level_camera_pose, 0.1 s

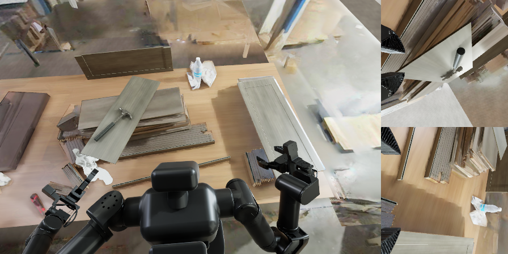R 356 955 473, -39 60 70, 88 0 48, 105. L -520 1013 395, 32 24 92, 58 -81 1, 30. Camera 1289, -2 83 55, 100 2 0
R589739368461560570588500548105 L370753349532524592558419501030

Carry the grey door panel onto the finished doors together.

L375756349523514596543410503030
